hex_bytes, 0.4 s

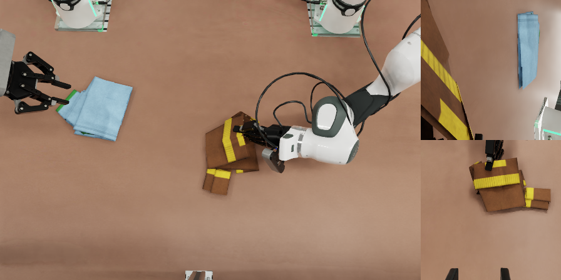R -341 641 328, 66 75 7, -3 12 -99, 37. L 92 936 347, -82 47 34, -43 -88 19, 17. Camera 1040, 0 95 32, 100 0 0

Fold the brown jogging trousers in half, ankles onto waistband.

80080080080080080097882696B726B2E65EA6BCE8
